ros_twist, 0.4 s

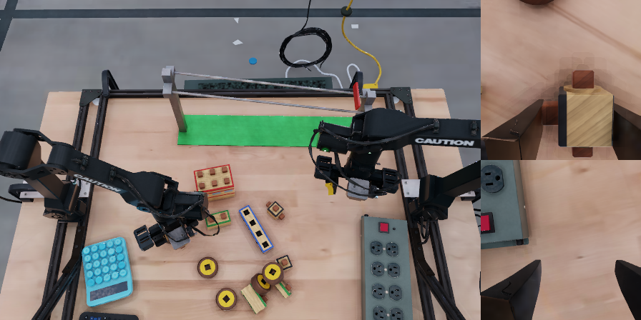R 11 -240 130, -25 5 -97, 22 98 0, 56. L -68 173 21, -21 -12 -97, -49 87 0, 43. Camera -304 2 1023, 41 1 -91, 0 -100 -1

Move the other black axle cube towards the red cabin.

right_twist: {linear: {x: 0.000, y: 0.000, z: 0.000}, angular: {x: 0.00, y: 0.00, z: 0.00}}
right_gripper: {position: 0.056}
left_twist: {linear: {x: 0.000, y: 0.002, z: -0.012}, angular: {x: 0.00, y: 0.00, z: 0.00}}
left_gripper: {position: 0.000}
